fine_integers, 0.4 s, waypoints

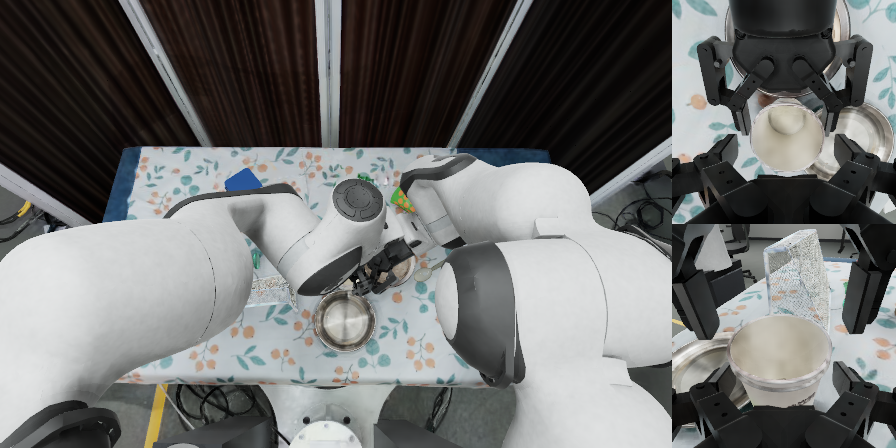R 416 -66 49, -41 82 -41, 90 43 -3, 85. L 416 -68 103, 1 0 -100, -90 -43 -1, 85. Camera 186 -40 880, 39 0 -92, 2 -100 1
41589,-6599,4869,-11136,-17289,-6834,8495,41580,-6781,10313,-26550,16702,-98,8499

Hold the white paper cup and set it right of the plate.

41114,-6192,4630,-10934,-17488,-7045,8495,41547,-6932,9675,-26621,16676,-60,8500
